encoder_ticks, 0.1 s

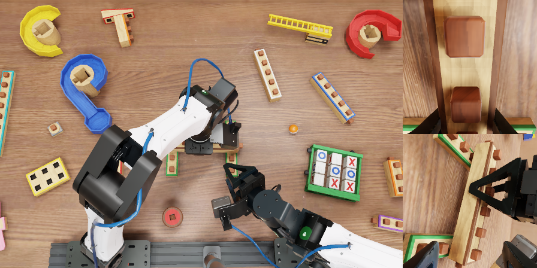R joints 59 54 4 19 17 -70, 184 -42 97, 68 55 -49, 49 17 86, 51. L joints -39 114 77 -56 -2 52, 275 36 49, -3 5 -100, -100 1 3, 31. Camera 26 42 910, 31 -2 -95, -1 -100 2
2717,2667,2098,2260,2240,1256,51,1609,3348,2927,1412,2030,2641,31

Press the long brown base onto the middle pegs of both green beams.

2717,2667,2098,2260,2240,1256,51,1612,3342,2920,1417,2032,2645,0
